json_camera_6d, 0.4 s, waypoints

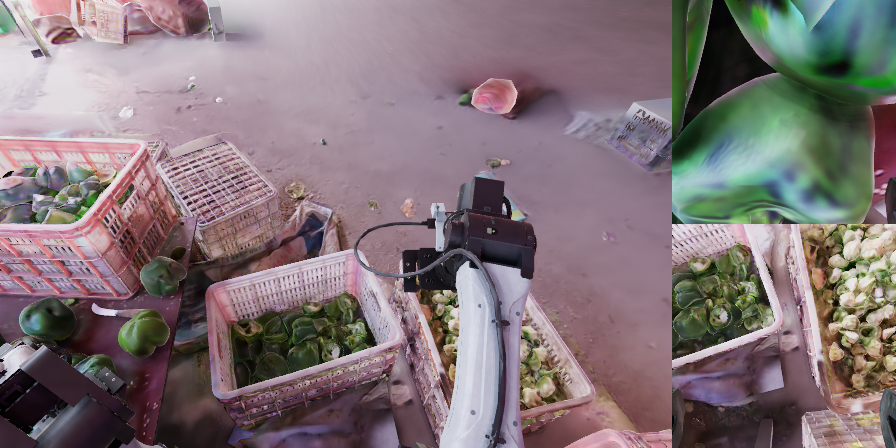R 182 95 601, 1 30 95, 100 1 -2, 98. L -476 390 673, 2 71 70, 50 -62 61, 98. Camera 1168, 0 -70 -71
{"right": {"position": [0.182, 0.095, 0.601], "rotation": [0.011, -0.953, 0.302, 1.000, 0.006, -0.017], "gripper": 0.098}, "left": {"position": [-0.476, 0.390, 0.673], "rotation": [-0.867, -0.338, 0.366, 0.498, -0.617, 0.609], "gripper": 0.098}}

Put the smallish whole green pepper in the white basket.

{"right": {"position": [0.182, 0.095, 0.601], "rotation": [0.011, -0.953, 0.302, 1.000, 0.006, -0.017], "gripper": 0.098}, "left": {"position": [-0.479, 0.390, 0.676], "rotation": [-0.863, -0.351, 0.363, 0.505, -0.618, 0.603], "gripper": 0.098}}
